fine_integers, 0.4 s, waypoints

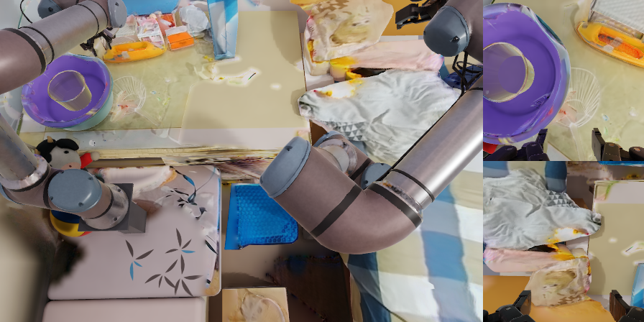R 366 -486 612, 47 -2 -88, 1 100 -1, 87. L 560 466 310, -6 10 -99, 59 -80 -12, 53. Camera -234 -23 1217, 36 -1 -93, -2 -100 1
36562,-48590,61213,53,26550,-207,8725,55997,46569,30993,-28773,-9381,368,5294

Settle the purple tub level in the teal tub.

36563,-48590,61216,53,26550,-207,8735,55111,46070,18854,-25806,-16555,-194,5285
